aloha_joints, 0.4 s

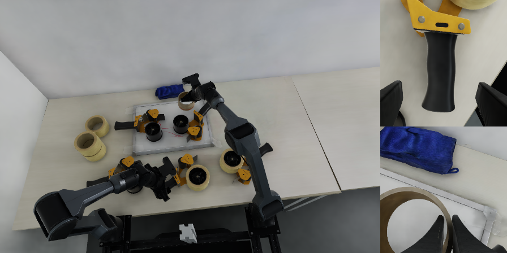R joints 21 139 -121 2 42 -3, 574 -78 112, 52 21 -83, 36 -93 -1, 7. L joints -52 81 -36 -8 39 11, 138 90 99, 9 -17 -98, -88 -47 0, 73. Camera -114 -22 1001, 50 -3 -87, -9 -100 -2
[-0.911, 1.421, -0.637, -0.133, 0.686, 0.185, 0.74, 0.359, 2.421, -2.115, 0.040, 0.741, -0.056, 0.07]

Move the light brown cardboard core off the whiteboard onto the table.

[-0.911, 1.421, -0.637, -0.133, 0.686, 0.185, 0.74, 0.286, 2.364, -2.131, 0.038, 0.813, -0.056, 0.00]
